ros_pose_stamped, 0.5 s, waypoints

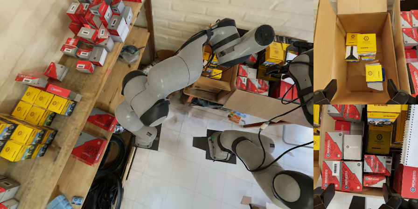R 370 -414 409, 17 -2 -99, -8 -100 0, 86. L 483 -172 387, 43 -5 -90, -17 -98 -2, 89. Camera -48 129 1054, 25 11 -96, 15 -99 -7
right_pose: {position: {x: 0.3702, y: -0.4143, z: 0.4092}, orientation: {x: 0.995, y: -0.042, z: 0.085, w: 0.004}}
right_gripper: {position: 0.0856}
left_pose: {position: {x: 0.4825, y: -0.1716, z: 0.3868}, orientation: {x: 0.971, y: -0.087, z: 0.224, w: 0.007}}
left_gripper: {position: 0.0890}

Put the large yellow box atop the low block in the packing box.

right_pose: {position: {x: 0.3702, y: -0.4143, z: 0.4092}, orientation: {x: 0.996, y: -0.041, z: 0.085, w: 0.005}}
right_gripper: {position: 0.0864}
left_pose: {position: {x: 0.4761, y: -0.1703, z: 0.3866}, orientation: {x: 0.973, y: -0.076, z: 0.217, w: 0.012}}
left_gripper: {position: 0.0896}
